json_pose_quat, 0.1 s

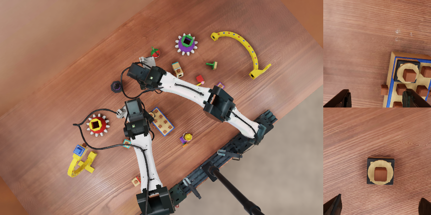R 473 -48 67, 23 -10 -97, -40 -92 0, 66. L 349 105 122, 16 -5 -99, 15 -99 8, 39. Camera 253 65 1273, 7 -6 -100, -61 -79 0
{"right": {"position": [0.473, -0.048, 0.067], "rotation": [0.027, 0.972, -0.201, 0.122], "gripper": 0.066}, "left": {"position": [0.349, 0.105, 0.122], "rotation": [0.032, 0.993, 0.079, 0.076], "gripper": 0.039}}

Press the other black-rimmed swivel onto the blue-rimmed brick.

{"right": {"position": [0.476, -0.054, 0.037], "rotation": [0.033, 0.971, -0.205, 0.117], "gripper": 0.065}, "left": {"position": [0.354, 0.104, 0.132], "rotation": [0.038, 0.992, 0.079, 0.089], "gripper": 0.038}}
